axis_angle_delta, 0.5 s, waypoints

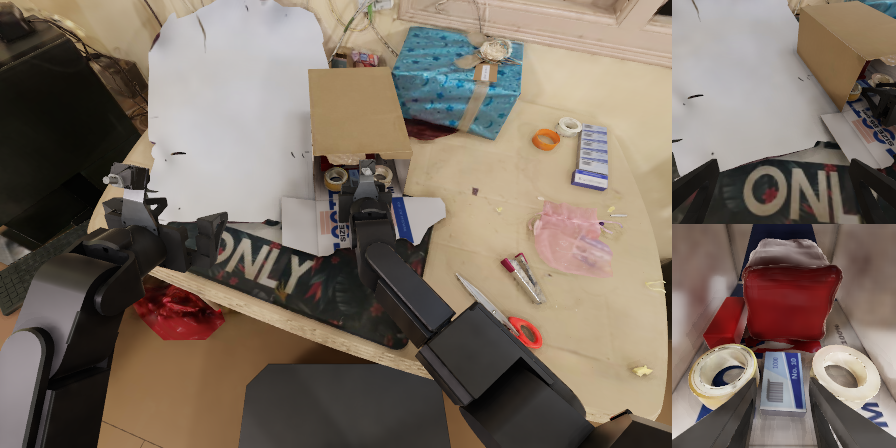R 613 -23 35, 94 8 -34, 8 -100 -1, 40. L 455 243 172, 84 -22 -50, -25 -97 0, 99. Base. Camera 218 27 552, 49 0 -87, 0 -100 0

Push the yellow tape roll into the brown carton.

right position: -7.0 -1.1 1.1; rotation: -0.59 0.75 0.31 1.8; gripper: 4.0
left position: 0.0 0.0 0.0; rotation: -0.45 -0.65 0.62 0.1
